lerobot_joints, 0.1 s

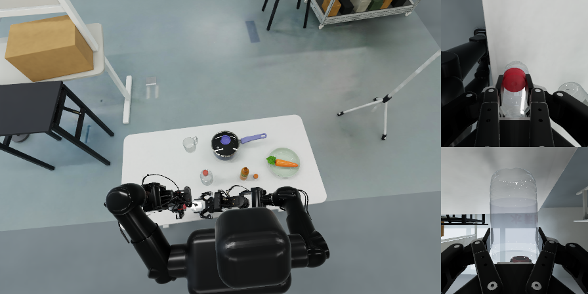R joints 50 3 -12 71 -125 -8 1, 235 171 82, 9 91 -41, -100 10 0, 64. L joints -123 28 72 -121 98 -9 -8, 229 228 145, 1 -13 -99, 100 4 1, 30. Camera 46 40 1272, 40 -3 -92, -9 -100 -1
{"right_j1.pos": 50.0, "right_j2.pos": 3.3, "right_j3.pos": -11.7, "right_j4.pos": 71.1, "right_j5.pos": -125.1, "right_j6.pos": -7.9, "right_j7.pos": 0.6, "right_grip.pos": 73, "left_j1.pos": -123.1, "left_j2.pos": 27.5, "left_j3.pos": 71.7, "left_j4.pos": -120.9, "left_j5.pos": 98.1, "left_j6.pos": -8.7, "left_j7.pos": -8.3, "left_grip.pos": 35}

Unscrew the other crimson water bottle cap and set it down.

{"right_j1.pos": 50.0, "right_j2.pos": 3.3, "right_j3.pos": -11.7, "right_j4.pos": 71.1, "right_j5.pos": -125.1, "right_j6.pos": -7.9, "right_j7.pos": 0.6, "right_grip.pos": 27, "left_j1.pos": -117.6, "left_j2.pos": 26.1, "left_j3.pos": 72.3, "left_j4.pos": -117.4, "left_j5.pos": 103.2, "left_j6.pos": -6.0, "left_j7.pos": -7.7, "left_grip.pos": 0}
